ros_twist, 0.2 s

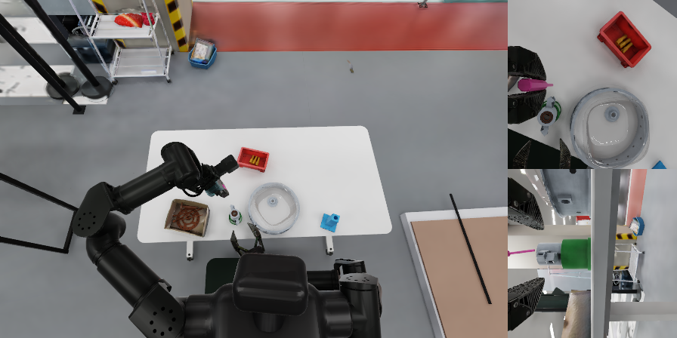R 304 78 71, 90 42 -12, -42 91 1, 68. L 424 136 215, 15 -26 -95, -87 -49 0, 14. Camera 69 41 1227, 41 -2 -91, -2 -100 2

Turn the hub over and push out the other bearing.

right_twist: {linear: {x: 0.000, y: 0.000, z: 0.000}, angular: {x: 0.00, y: 0.00, z: 0.00}}
right_gripper: {position: 0.068}
left_twist: {linear: {x: 0.027, y: 0.006, z: 0.004}, angular: {x: 0.00, y: 0.02, z: 0.00}}
left_gripper: {position: 0.000}
